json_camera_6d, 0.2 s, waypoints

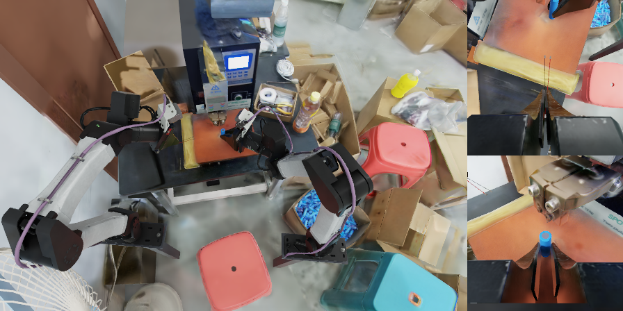R -32 -73 867, -87 -40 28, 49 -77 41, 14. L -183 -48 788, 69 -4 72, 48 78 -41, 1. Camera 861, 1 -46 -89
{"right": {"position": [-0.032, -0.073, 0.867], "rotation": [-0.056, -0.492, -0.869, 0.489, -0.772, 0.406], "gripper": 0.014}, "left": {"position": [-0.183, -0.048, 0.788], "rotation": [0.544, -0.630, -0.554, 0.480, 0.776, -0.410], "gripper": 0.001}}

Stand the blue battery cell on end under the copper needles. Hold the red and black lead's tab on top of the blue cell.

{"right": {"position": [-0.044, -0.076, 0.881], "rotation": [-0.071, -0.508, -0.859, 0.489, -0.768, 0.413], "gripper": 0.000}, "left": {"position": [-0.183, -0.048, 0.788], "rotation": [0.544, -0.630, -0.555, 0.479, 0.776, -0.411], "gripper": 0.000}}
